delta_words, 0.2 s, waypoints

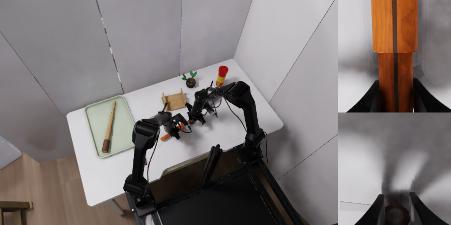R 133 1275 737, -17 98 -13, 58 -1 -81, 21. L 16 1272 660, 19 97 13, 57 -1 -82, 27. Camera 1292, 0 85 53, 100 1 0

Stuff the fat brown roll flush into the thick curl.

R left 9 up 4 near 1 tipaway 1 close 1 L close 11
